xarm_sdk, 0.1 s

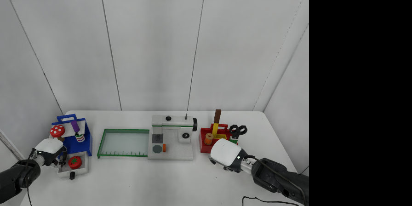R 412 -252 119, 0 0 -100, 59 81 0, 31, tips -60 126 174, -54 180 166, -41 122 106, -59 127 97, -85 124 93. L 464 425 56, 2 -1 -100, 99 -12 2, 19, tips -6 132 184, -6 172 179, 5 124 115, 24 130 113, 45 130 116. Camera 9 5 828, 74 1 -67, 0 -100 -1
right.set_servo_cartesian([412.3, -252.1, 119.0, -179.9, 0.0, 143.6])
right.set_gripper_position(278)
right.move_thumb(-59.7, 125.8, 173.7)
right.move_index(-54.1, 180.4, 166.4)
right.move_middle(-40.7, 121.9, 105.7)
right.move_ring(-58.5, 127.2, 97.3)
right.move_little(-85.2, 123.8, 92.7)
left.set_servo_cartesian([463.7, 425.3, 56.1, 178.7, 0.1, 82.9])
left.set_gripper_position(174)
left.move_thumb(-6.0, 131.8, 183.9)
left.move_index(-5.8, 171.8, 179.0)
left.move_middle(4.7, 123.7, 114.7)
left.move_ring(23.5, 129.7, 112.8)
left.move_little(44.6, 130.1, 116.3)

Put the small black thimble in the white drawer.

right.set_servo_cartesian([412.1, -252.1, 119.0, -179.9, 0.0, 143.6])
right.set_gripper_position(316)
right.move_index(-53.9, 179.6, 166.4)
right.move_ring(-58.5, 127.3, 97.2)
right.move_little(-85.2, 123.8, 92.6)
left.set_servo_cartesian([462.0, 422.5, 44.2, 179.3, 0.0, 82.5])
left.set_gripper_position(0)
left.move_thumb(-5.9, 131.7, 184.0)
left.move_index(-5.8, 171.7, 179.0)
